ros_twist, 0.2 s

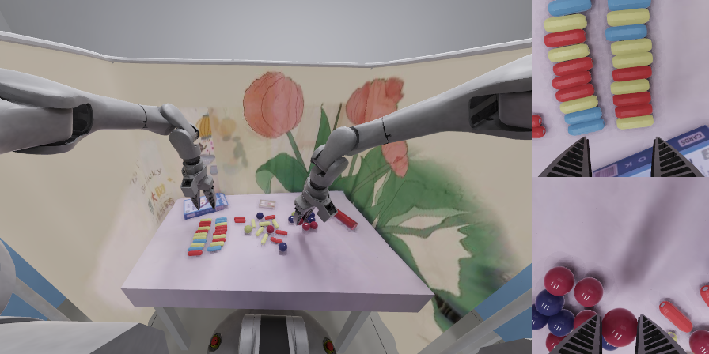R 411 -109 77, 31 10 -95, -55 83 -9, 33. L 453 306 104, 15 1 -99, -2 100 0, 60. Base. Camera -122 25 579, 88 2 -48, 3 -100 1

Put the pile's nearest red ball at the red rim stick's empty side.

right_twist: {linear: {x: 0.123, y: 0.096, z: 0.000}, angular: {x: -0.03, y: 0.00, z: 1.37}}
right_gripper: {position: 0.029}
left_twist: {linear: {x: 0.000, y: 0.000, z: 0.000}, angular: {x: 0.00, y: 0.00, z: 0.00}}
left_gripper: {position: 0.060}
cmd_vel: {linear: {x: 0.000, y: 0.000}, angular: {z: 0.00}}
